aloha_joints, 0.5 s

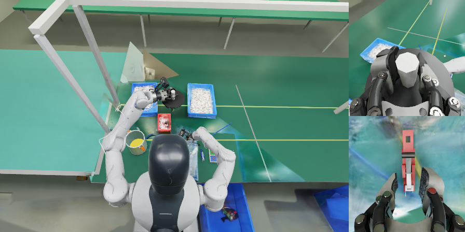R joints -17 -57 -1 -59 -28 -31 39, 520 -163 37, 17 37 -91, 90 -43 0, 37. L joints 0 -70 -42 -65 10 -27 -44, 608 -36 593, 41 -89 -21, -91 -42 0, 27. Camera -108 -20 1408, 55 -1 -84, 2 -100 2
[-0.004, -1.219, -0.738, -1.141, 0.181, -0.463, -0.775, 0.22, -0.300, -0.999, -0.023, -1.036, -0.490, -0.533, 0.674, 0.31]

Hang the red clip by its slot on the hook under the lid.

[-0.004, -1.219, -0.738, -1.141, 0.181, -0.463, -0.775, 0.00, -0.321, -1.035, -0.033, -0.975, -0.513, -0.544, 0.638, 0.31]
